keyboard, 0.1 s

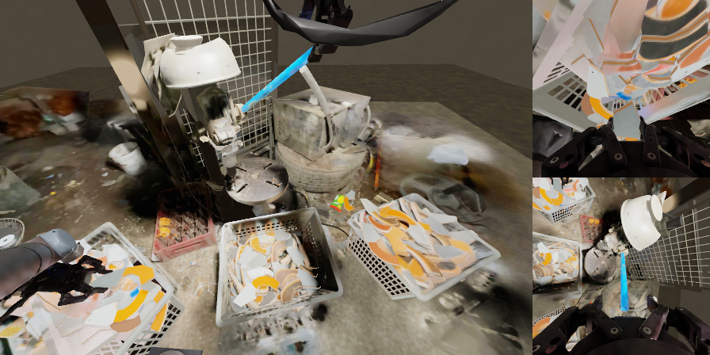R 83 42 436, -13 78 62, -13 -63 76, 87. L -574 658 185, 53 84 15, -28 1 96, 52. Camera 1016, -2 69 72, 100 3 0

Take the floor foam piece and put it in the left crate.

L> a3 f1 s10 i1 x41
